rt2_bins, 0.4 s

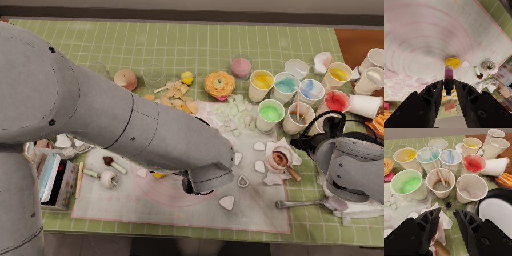R 403 -299 97, 58 -12 -81, -20 -98 1, 32. L 342 84 87, 28 36 -89, -42 88 22, 20. Camera 119 14 748, 44 1 -90, 3 -100 0

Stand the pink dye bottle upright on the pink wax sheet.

0 128 128 128 128 128 128 149 140 88 157 118 70 90 213
